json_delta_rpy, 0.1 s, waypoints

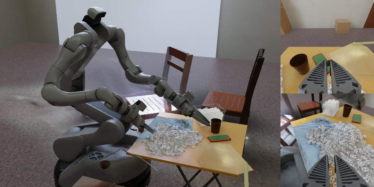R 406 -146 66, 41 58 -71, 82 -58 0, 20. L 707 -14 107, 84 -1 -54, -2 -100 0, 10. Base. Camera 883 -1600 854, -33 88 -34, 94 35 0

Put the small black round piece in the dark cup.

{"right": {"position": {"x": 0.3, "y": 0.0, "z": -0.1}, "rotation": {"roll": -0.2, "pitch": -0.2, "yaw": -0.2}, "grip": 0.17}, "left": {"position": {"x": -2.1, "y": -3.0, "z": 2.7}, "rotation": {"roll": 0.2, "pitch": 0.2, "yaw": -0.5}, "grip": 0.06}, "base": {"forward": -0.4, "left": 0.3, "turn_left": 0.0}}
